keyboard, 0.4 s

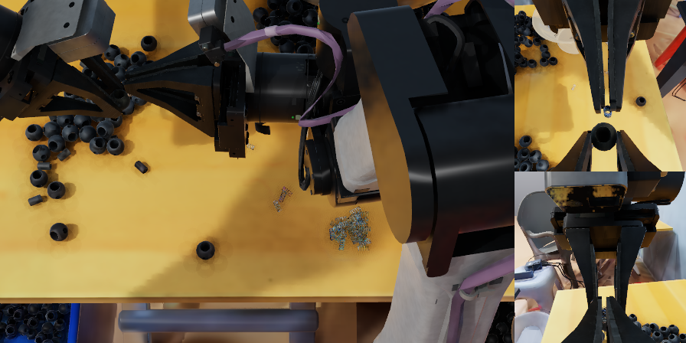R -95 579 419, -100 1 6, 6 6 100, 2. L -127 603 422, 78 62 -8, -8 -3 -100, 16. Camera 755, 0 87 50, 100 0 0

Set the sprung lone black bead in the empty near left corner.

R> a1 f1 s1 x2 L> x16
